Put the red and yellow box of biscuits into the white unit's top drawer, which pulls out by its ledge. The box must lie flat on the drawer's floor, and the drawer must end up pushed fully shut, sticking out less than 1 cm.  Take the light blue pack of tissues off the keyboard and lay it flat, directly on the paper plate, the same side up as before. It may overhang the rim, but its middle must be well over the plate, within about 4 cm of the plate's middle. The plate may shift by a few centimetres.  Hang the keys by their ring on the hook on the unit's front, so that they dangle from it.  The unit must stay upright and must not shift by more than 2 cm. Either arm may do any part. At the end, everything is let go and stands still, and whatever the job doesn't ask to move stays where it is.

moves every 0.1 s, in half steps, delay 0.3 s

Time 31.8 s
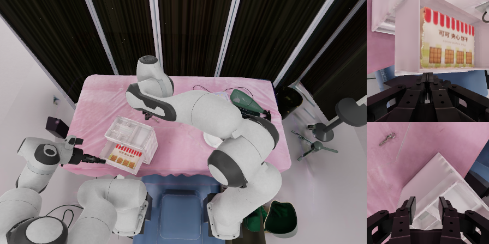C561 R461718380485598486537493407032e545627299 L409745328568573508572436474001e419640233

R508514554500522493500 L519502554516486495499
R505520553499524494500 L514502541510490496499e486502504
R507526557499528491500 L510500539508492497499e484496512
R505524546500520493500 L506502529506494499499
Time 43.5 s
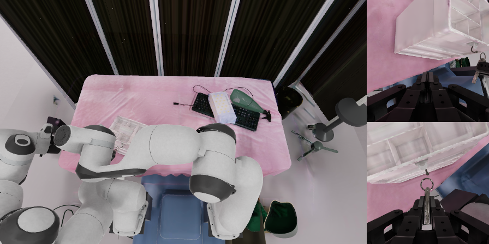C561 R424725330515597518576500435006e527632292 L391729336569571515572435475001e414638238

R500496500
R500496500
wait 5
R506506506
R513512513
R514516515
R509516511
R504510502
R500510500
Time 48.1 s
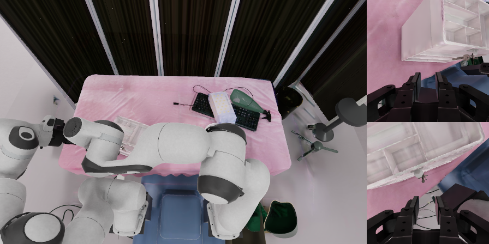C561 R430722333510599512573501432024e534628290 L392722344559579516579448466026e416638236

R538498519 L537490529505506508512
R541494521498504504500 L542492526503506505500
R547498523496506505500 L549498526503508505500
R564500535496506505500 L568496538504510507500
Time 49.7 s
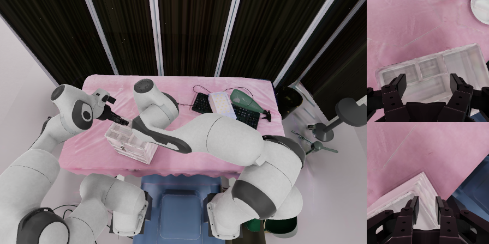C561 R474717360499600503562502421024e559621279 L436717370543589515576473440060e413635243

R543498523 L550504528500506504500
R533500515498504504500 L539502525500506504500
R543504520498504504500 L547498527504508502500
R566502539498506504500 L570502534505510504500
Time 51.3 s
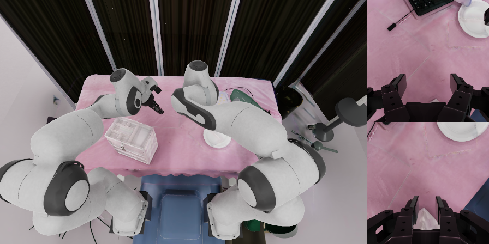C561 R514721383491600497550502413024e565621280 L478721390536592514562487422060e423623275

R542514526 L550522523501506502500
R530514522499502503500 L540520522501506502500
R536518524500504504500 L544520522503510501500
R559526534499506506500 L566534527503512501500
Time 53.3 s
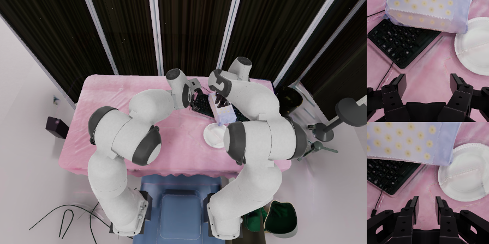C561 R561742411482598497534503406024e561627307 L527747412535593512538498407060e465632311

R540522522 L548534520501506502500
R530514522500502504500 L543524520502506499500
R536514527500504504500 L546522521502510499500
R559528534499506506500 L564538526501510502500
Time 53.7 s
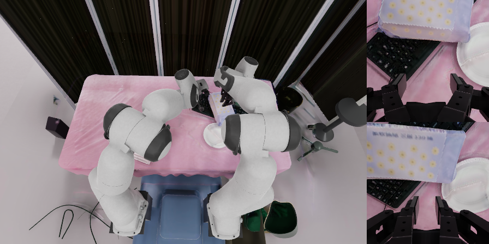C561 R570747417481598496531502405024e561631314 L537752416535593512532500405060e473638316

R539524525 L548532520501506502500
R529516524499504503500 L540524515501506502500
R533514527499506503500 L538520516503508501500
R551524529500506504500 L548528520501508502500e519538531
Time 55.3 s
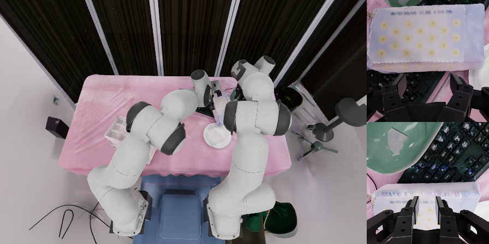C561 R594758432476597497522503403024e567645334 L554762424535593510521503402060e483651326

hold
hold
hold
hold
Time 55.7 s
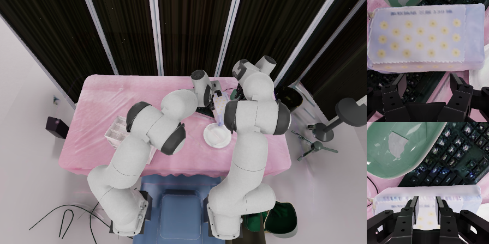C561 R594759433476597497522502402024e568646335 L555762424535593510521503402060e483651326

hold
hold
hold
hold
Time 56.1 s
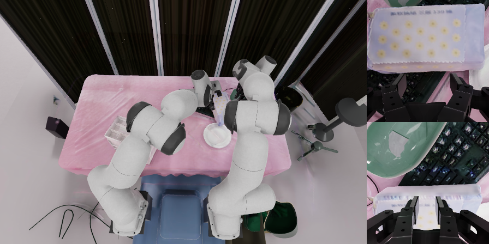C561 R594758432475597497522503402024e568646335 L555762424535593510521503402060e483652326

R497522499 L503524498501498502500
R494546499503498501500 L505546497
R496568500 L506566499503498501500
R497568502 L507560503
R498538504 L505534504
R498528504 L504526502
R499526503 L503526501
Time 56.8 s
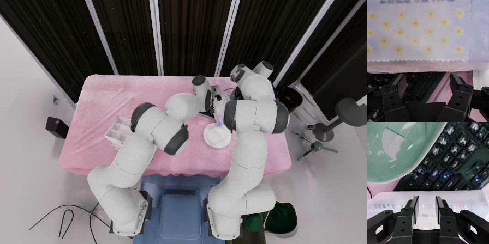C561 R593770432475597498522503403024e568649337 L555773423534593512522504403060e486656328

R501536502 L501534502
R499532503 L502528503
R498512504 L504508502
R494500501 L509498504
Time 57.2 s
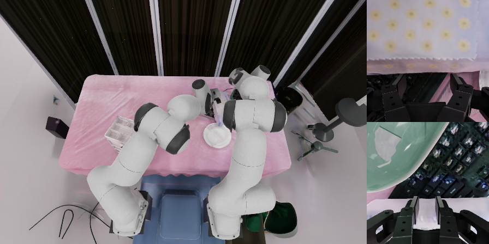C561 R593776431475597498522504403024e568651340 L556780423534593512522504403060e487660330

R490500499 L514496503
R486502497 L517498504
R482502497 L518498503
R478502495 L521498503
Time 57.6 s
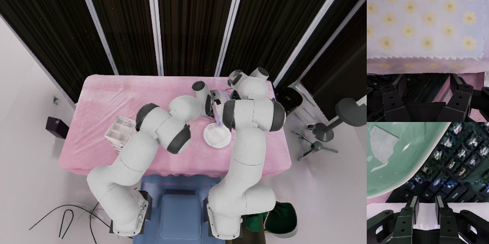C561 R592778432475597498523504403024e568653341 L557781424535593512522504403060e488662331

R472504494 L524498504
R474504493 L523496502
R475504494 L523496502
R475504494 L522496501
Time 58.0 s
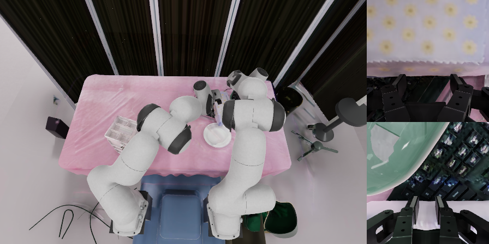C561 R591778432476597499522505403024e568652340 L558781424534593511522504402060e489663331

R475504494 L522496501
R475504494 L522496501
R475504494 L522496501
R475504494 L522496501
R475504494 L522494501
R475504494 L522494501
R475486494 L522478501
R475468494 L522460501
R470446478 L517436485
R466436460 L510426468
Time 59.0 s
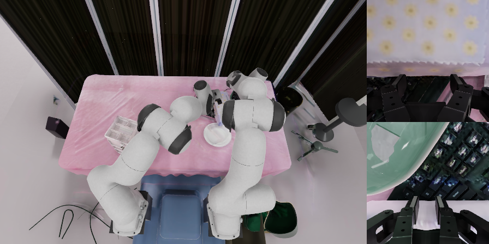C561 R592777432477597500522505403024e567650339 L558781425534594511522504403060e488662330

R460462435 L506452442
R458490425 L504480431
R458508425 L504496431
R457502428 L505492436
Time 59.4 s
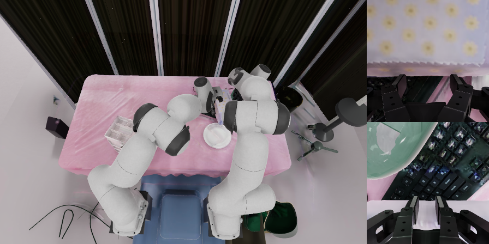C561 R590766426476597499522505403024e567644332 L557770419534594511522503402060e486655326

R459496427 L504484434
R459498427 L505486433
R459502427 L505488433
R460500428 L507488435
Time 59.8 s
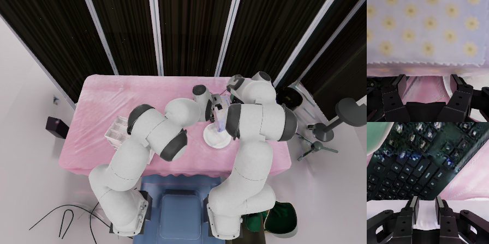C561 R587767412476597499522505403024e566636323 L553771405533594511522503402060e483647319

R460500428 L505486436
R462504434 L508490441
R465506444 L510492451
R466508453 L512494459
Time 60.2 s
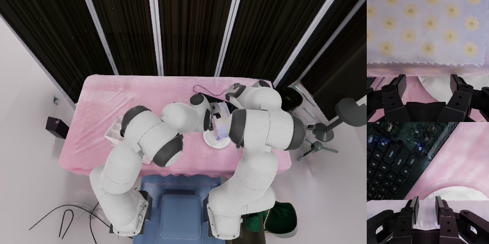C561 R584767398476597499522505403024e566631314 L550771391533594511522504403060e480641314

R469506461 L515492467
R471504473 L518490479
R472506477 L518490484
R471508480 L518492487
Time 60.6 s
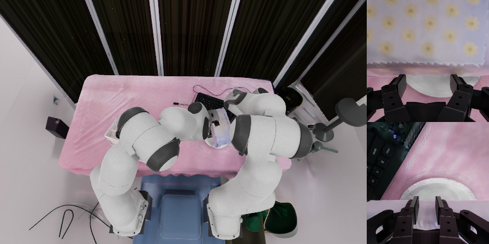C561 R582768390476597499522505403024e567628309 L548772382533594511522504403060e479638310

R472508477 L518494487
R472508482 L519494488
R473508484 L520492490
R472508482496500505500 L519492488
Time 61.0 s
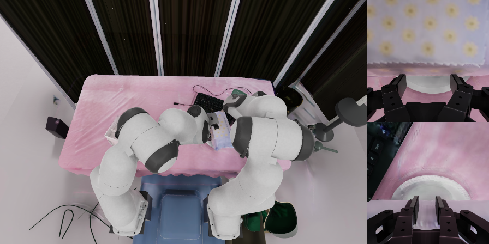C561 R581769385477597499522505403024e567627307 L547774378533594511522504403060e478638309

R472508482 L520492490
R474504488 L521488496
R477500493 L522486501
R476500496 L523486502
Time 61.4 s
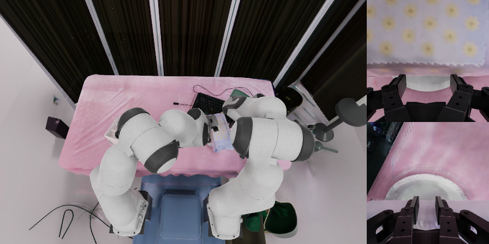C561 R580771383476597499522504403024e567627306 L547775376533594511522504403060e478638309

R475500494 L523486502
R477500493 L523486502
R477500493 L523486502
R477500493 L523486502
R477500493 L523486502
R475512494496496505500 L522494501499498498500
R474520495497496507500 L521502499500496500500
R475526497495496508500 L520506502500496500500
R477514498497498507500 L524498504
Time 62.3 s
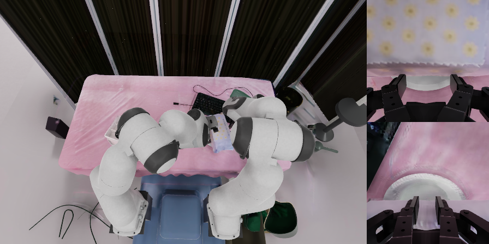C561 R580771383476597499523504403024e567627307 L547776375533594511523503403060e479638309

R477510498497498507500 L524494504
R475510494497498507500 L523496502501500497500
R477514493496498505500 L523498502
R476514496 L524500504
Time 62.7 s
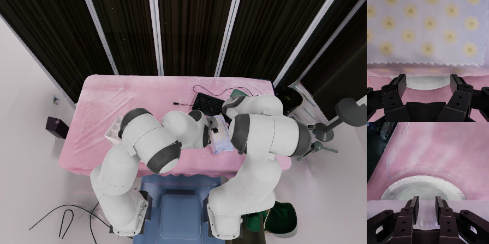C561 R580774383474597498524504403024e566629311 L546778375531594511525503403060e480639310

R478514495 L525500506
R478512495 L524498504
R478506495 L524492504
R476504496 L524490504
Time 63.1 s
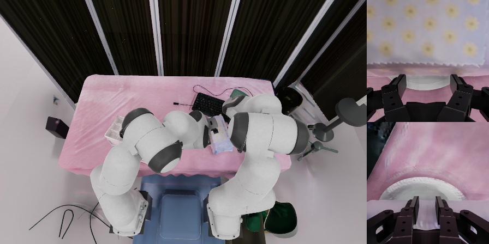C561 R580777383473596497525504403024e566630312 L546781375530595510525503403060e481640310

R478504495 L524490504
R478504495 L522490505
R478504495 L522490505
R476504496 L522490505
R476504496 L524490504
R478504495 L524490504
R486504497 L513490502
R497504499 L503490501
R511486503 L488474496
R525468506 L474458493
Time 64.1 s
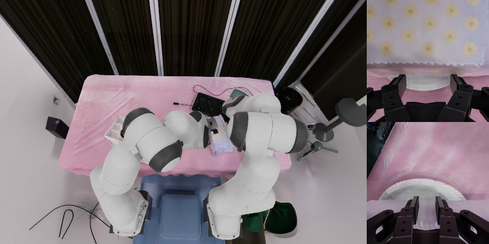C561 R580777383473596497525504403024e567630313 L546781375531595511525503403060e481640311

R528424506 L473420491
R521394503 L478396490
R510392501 L488392491
R511410498 L485410491
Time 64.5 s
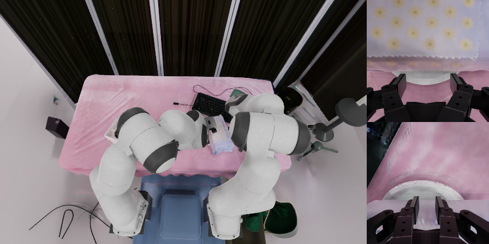C561 R584771384472596496525504403024e568628308 L543773374532594512525503403060e474635307

R509462499 L486460497
R504492500 L493490497
R502508499 L498508497
R501504502 L501504497
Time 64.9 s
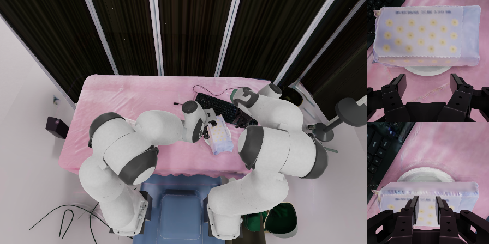C561 R585752384471596497525504403024e570624296 L541753374533594511525503403060e464627299

hold
hold
hold
hold
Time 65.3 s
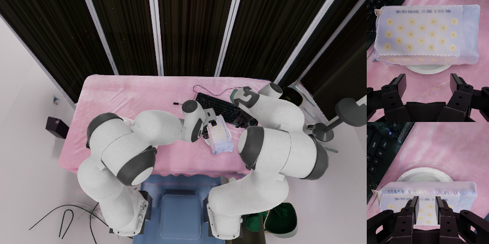C561 R585753384472596496525503403024e570624295 L541755373532594511524503403060e463627298

hold
hold
hold
hold
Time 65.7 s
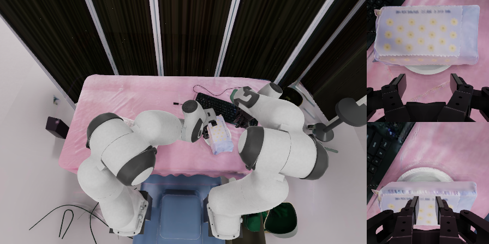C561 R585753384472596496525503403024e570624295 L541755373532594511524503403060e463627298

hold
hold
hold
hold
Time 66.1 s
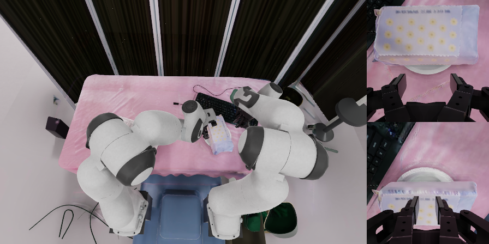C561 R585753384472596496525503403024e570624295 L541755373532594511524503403060e463627298

hold
hold
hold
hold
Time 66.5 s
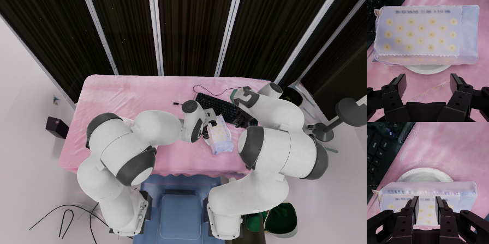C561 R586753384472596496525503403024e570624295 L541755373532594511524503403060e462627298

done
